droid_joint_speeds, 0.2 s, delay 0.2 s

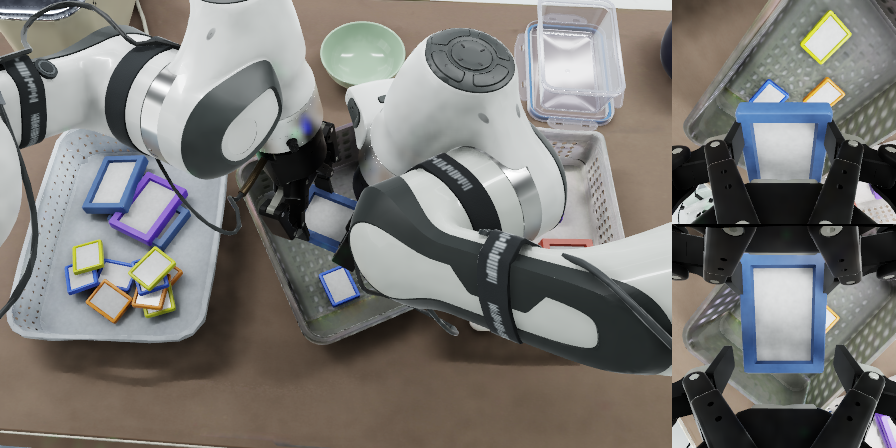R joints 22 -3 20 -128 11 138 -33, 399 6 143, 9 24 -97, 94 -35 0, 87. L joints -30 -2 -10 -124 -12 125 -99, 419 63 138, -6 -17 -98, 93 -36 0, 66. Camera 11 -2 858, 48 4 -88, 8 -100 -1

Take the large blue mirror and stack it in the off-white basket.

[0.00, 0.01, 0.00, 0.00, 0.00, 0.00, 0.01, 0.01, 0.00, 0.03, 0.00, 0.03, 0.00, -0.01, 0.02, 0.42]
